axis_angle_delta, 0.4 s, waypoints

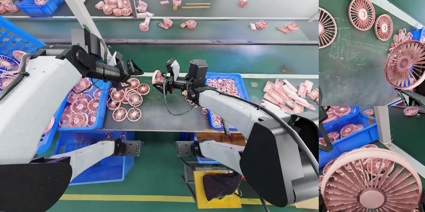R 336 -2 171, 35 90 -26, 89 -41 -21, 88. L 318 116 203, 34 -60 -72, 17 -71 68, 98. Camera 50 -5 554, 35 0 -94, 1 -100 0

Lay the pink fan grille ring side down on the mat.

right position: -1.0 0.3 0.9; rotation: 0.64 -0.23 0.73 6.1; gripper: 4.7
left position: 1.4 -3.8 -1.1; rotation: -0.98 0.17 0.08 21.0
